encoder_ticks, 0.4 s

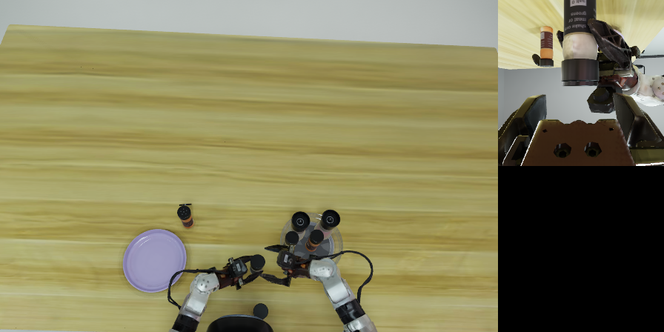R joints -13 -52 24 -13 34 14 53, 244 -54 185, 19 90 -40, -98 21 1, 64. L joints 2 9 -19 -2 9 11 -46, 249 -33 113, 43 -84 -33, 89 46 -1, 37. Camera 21 -2 1218, 44 0 -90, 5 -100 2
1902,1459,2323,1905,2433,2211,2647,64,2067,2145,1831,2022,2148,2168,1530,37

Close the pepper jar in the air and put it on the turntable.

1854,1484,2379,1906,2389,2269,2624,66,2067,2145,1831,2022,2148,2168,1530,0
